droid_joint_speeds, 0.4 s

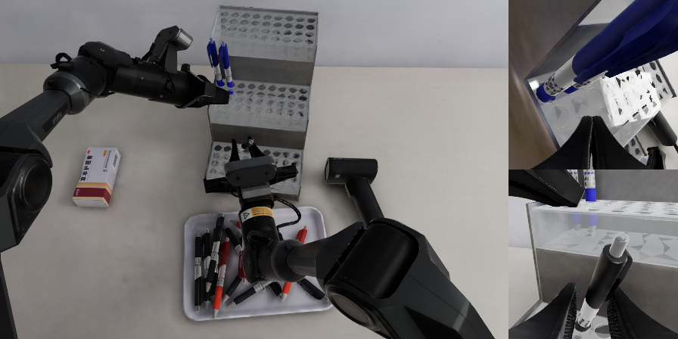R joints 53 143 -73 43 -67 -17, 444 56 97, 97 25 -2, 25 -97 -3, 23. L joints -5 129 -99 -64 57 52, 504 95 165, 29 -78 -56, -52 -62 59, 0. Camera 12 5 718, 52 4 -85, 4 -100 -2

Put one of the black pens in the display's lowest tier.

[-0.18, -0.57, 0.67, -0.60, 0.10, 0.06, 0.77, 0.00, -0.03, 0.02, -0.04, -0.01, 0.02, 1.00]
